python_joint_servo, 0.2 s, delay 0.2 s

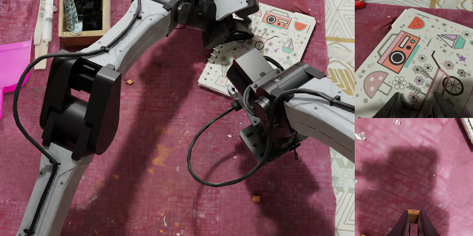R joints 35 103 67 -55 2 3, 258 -112 34, 1 -3 -100, 52 -85 3, 11. L joints -24 153 128 -29 44 45, 515 -75 24, 10 -81 -58, -99 -11 -1, 30. Camera 1 -2 840, 36 7 -93, 2 -100 -6
right.servo_j([0.610, 1.792, 1.172, -0.955, 0.031, 0.057])
right.gripper.move(0.011)
left.servo_j([-0.424, 2.678, 2.242, -0.513, 0.772, 0.777])
left.gripper.move(0.030)

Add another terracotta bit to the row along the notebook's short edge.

right.servo_j([0.627, 1.865, 1.270, -0.960, 0.014, -0.310])
right.gripper.move(0.000)
left.servo_j([-0.423, 2.717, 2.238, -0.525, 0.735, 0.788])
left.gripper.move(0.029)
